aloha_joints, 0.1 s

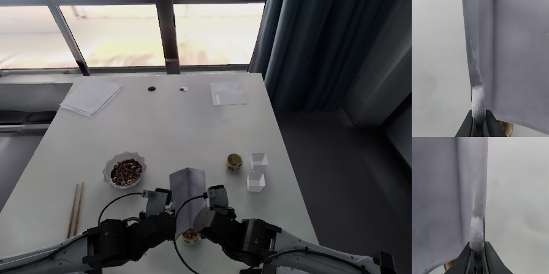R joints 68 54 49 -45 29 48, 171 -75 194, 66 33 -68, 25 -94 -21, 8. L joints -73 64 53 -43 -32 -52, 171 36 193, 66 -32 -68, -25 -95 21, 8. Camera -71 -62 857, 63 -2 -78, -4 -100 0
[-1.266, 1.112, 0.927, -0.745, -0.564, -0.902, 0.08, 1.183, 0.944, 0.852, -0.794, 0.507, 0.830, 0.08]

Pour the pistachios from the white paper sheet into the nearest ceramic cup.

[-1.351, 1.097, 0.881, -0.723, -0.711, -0.961, 0.00, 1.287, 0.925, 0.805, -0.780, 0.672, 0.895, 0.00]
